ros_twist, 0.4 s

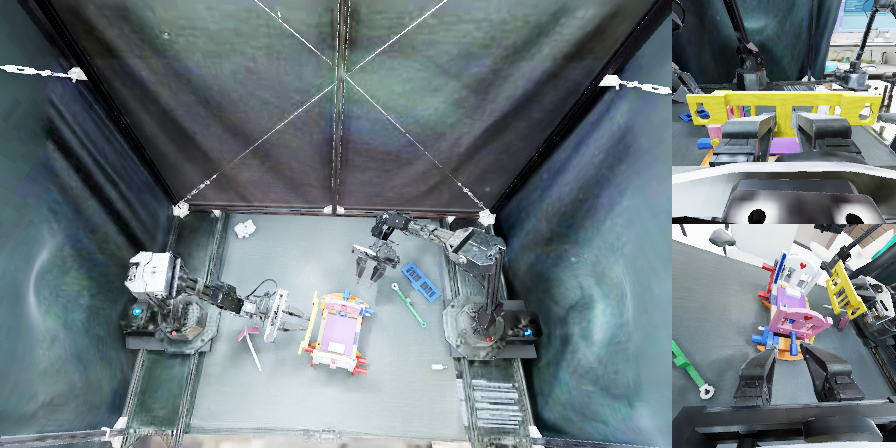R 106 -97 126, -81 34 -48, 15 91 38, 31. L -28 70 160, -21 -98 -1, -98 21 2, 15. Camera -262 9 1215, 47 -1 -88, 2 -100 2

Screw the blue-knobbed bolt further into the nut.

right_twist: {linear: {x: 0.000, y: 0.000, z: 0.000}, angular: {x: 0.00, y: 0.00, z: 0.00}}
right_gripper: {position: 0.032}
left_twist: {linear: {x: 0.005, y: -0.017, z: -0.097}, angular: {x: 0.00, y: -0.01, z: 0.05}}
left_gripper: {position: 0.000}
